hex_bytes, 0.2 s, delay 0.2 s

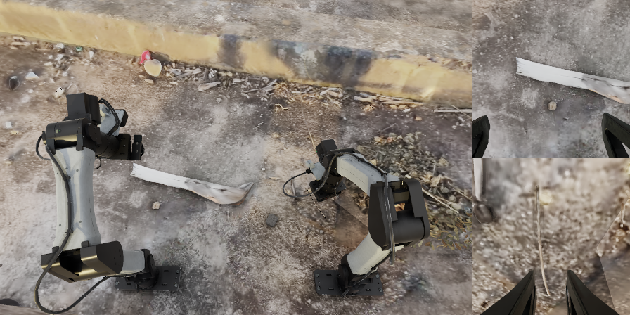R 280 887 431, 0 100 1, 93 -1 37, 28. L -333 621 455, 2 87 49, 100 -1 -4, 98. Camera 941, -2 83 56, 100 3 0

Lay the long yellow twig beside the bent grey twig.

8027FF8057F47FE7F9BA2800800800800800800000
